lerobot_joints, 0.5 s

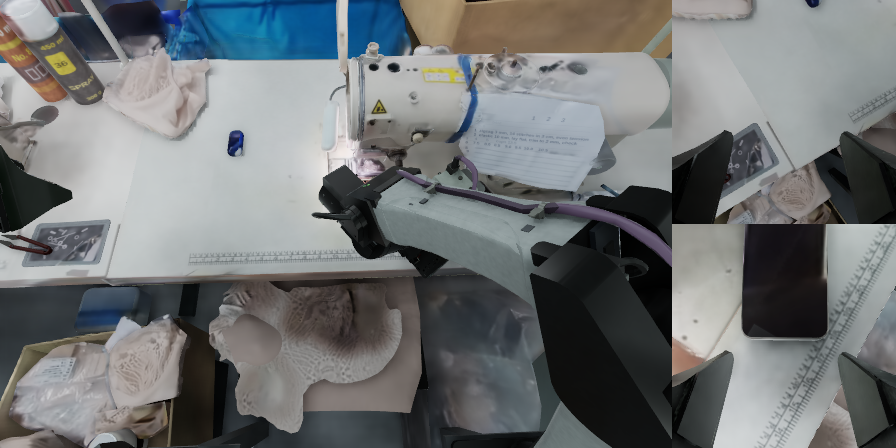R joints 34 115 73 -54 55 98, 346 -156 35, 42 -71 -57, -86 -50 0, 86. L joints 37 93 83 -51 50 53, 356 383 204, 71 -42 -57, -50 -87 2, 87. Camera 99 16 569, 44 -3 -90, -3 -100 1
{"right_j1.pos": 34.5, "right_j2.pos": 115.4, "right_j3.pos": 73.1, "right_j4.pos": -54.2, "right_j5.pos": 55.2, "right_j6.pos": 97.9, "right_grip.pos": 99, "left_j1.pos": 37.4, "left_j2.pos": 92.9, "left_j3.pos": 82.5, "left_j4.pos": -51.3, "left_j5.pos": 49.8, "left_j6.pos": 53.5, "left_grip.pos": 100}

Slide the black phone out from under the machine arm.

{"right_j1.pos": 33.9, "right_j2.pos": 115.3, "right_j3.pos": 72.6, "right_j4.pos": -52.6, "right_j5.pos": 55.2, "right_j6.pos": 96.8, "right_grip.pos": 100, "left_j1.pos": 37.4, "left_j2.pos": 92.9, "left_j3.pos": 82.5, "left_j4.pos": -51.3, "left_j5.pos": 49.8, "left_j6.pos": 53.5, "left_grip.pos": 100}
